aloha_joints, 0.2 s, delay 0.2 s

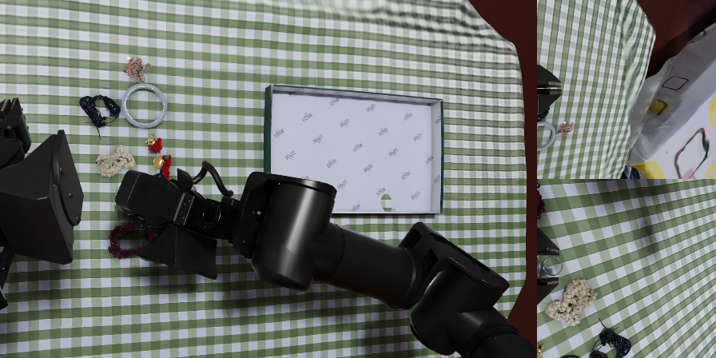R joints -24 -11 68 -103 -30 64 -2, 299 158 38, 20 55 -81, 94 -34 0, 20. L joints 16 35 24 -136 107 67 62, 387 294 240, 70 -7 -71, 8 -98 18, 0. Camera 300 204 867, 3 -31 -95, 0 -95 31
[0.278, 0.616, 0.411, -2.372, 1.864, 1.166, 1.088, 0.00, -0.422, -0.192, 1.180, -1.792, -0.526, 1.119, -0.039, 0.19]

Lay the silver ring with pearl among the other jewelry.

[0.278, 0.616, 0.411, -2.372, 1.864, 1.166, 1.088, 0.00, -0.421, -0.193, 1.197, -1.755, -0.513, 1.077, -0.030, 0.07]
